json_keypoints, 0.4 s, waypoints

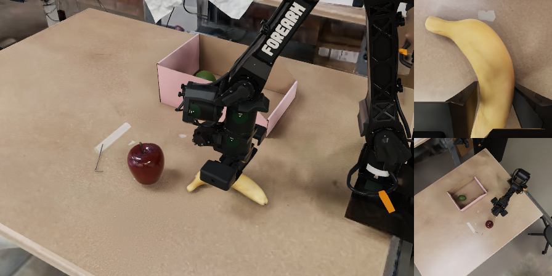R 254 84 16, 6 1 -100, 2 -100 -1, 34. Camera 9 638 607, 38 -68 -63, -87 -49 2
{"arm": {"points": [247.5, 83.1, 136.0, 253.9, 111.0, 16.4, 255.1, 56.7, 16.1]}}

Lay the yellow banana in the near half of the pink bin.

{"arm": {"points": [247.2, 83.3, 142.7, 254.7, 104.0, 23.0, 255.7, 63.8, 22.9]}}
